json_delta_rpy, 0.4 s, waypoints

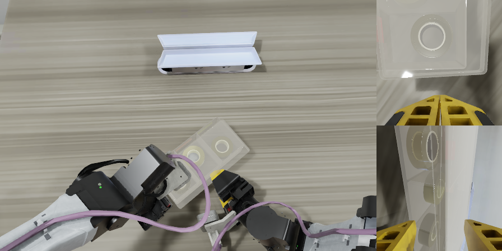R 202 -22 53, 74 57 -36, 27 24 93, 46. L 167 111 75, 18 -27 -95, -80 -60 2, 0. Camera 39 51 766, 39 -2 -92, -4 -100 0

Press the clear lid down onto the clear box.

{"right": {"position": {"x": -10.5, "y": -8.9, "z": 1.9}, "rotation": {"roll": 0.7, "pitch": 0.2, "yaw": -1.4}, "grip": 0.49}, "left": {"position": {"x": 2.7, "y": 0.2, "z": -18.2}, "rotation": {"roll": 1.7, "pitch": -0.1, "yaw": 0.3}}}
